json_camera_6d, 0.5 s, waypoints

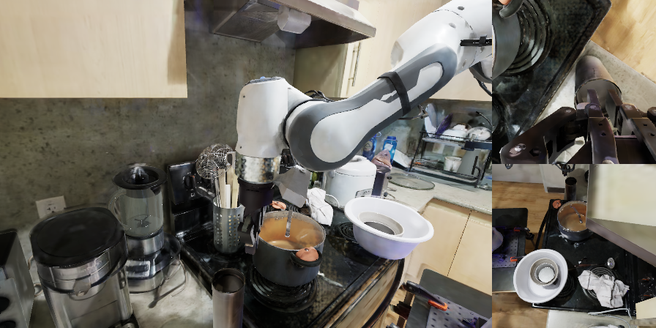R 12 180 525, -5 94 33, -31 30 -90, 12. Camera 574, 3 -95 -31
{"arm": {"position": [0.012, 0.180, 0.525], "rotation": [0.948, 0.150, -0.280, -0.314, 0.302, -0.900], "gripper": 0.012}}

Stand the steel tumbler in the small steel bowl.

{"arm": {"position": [-0.064, 0.215, 0.500], "rotation": [0.926, 0.146, -0.349, -0.376, 0.273, -0.885], "gripper": 0.036}}
